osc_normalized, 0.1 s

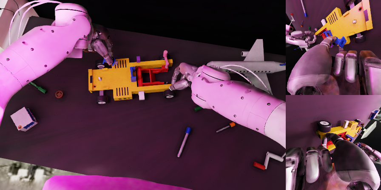R 508 -60 54, -23 40 -89, -90 26 35, 4, tips -41 -90 193, -40 -99 191, -26 -78 97, -6 -81 91, 13 -87 80. L 538 167 122, -45 -30 -84, 78 33 -53, 18, tips -47 85 191, -48 112 192, -28 80 95, -8 83 91, 11 89 80. Camera 220 2 802, 30 5 -95, 16 -99 0

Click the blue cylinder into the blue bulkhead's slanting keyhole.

[0.000, 0.000, 0.000, 0.000, 0.000, 0.000, 0.91, 0.000, 0.000, 0.000, 0.000, 0.000, 0.000, 0.000, 0.000, 0.000, 0.000, 0.000, 0.000, 0.000, 0.000, 0.000, -0.038, -0.054, -0.053, -0.131, 0.061, 0.089, 1.00, 0.000, 0.000, 0.000, 0.000, 0.000, 0.000, 0.000, 0.000, 0.000, 0.000, 0.000, 0.000, 0.000, 0.000, 0.000]
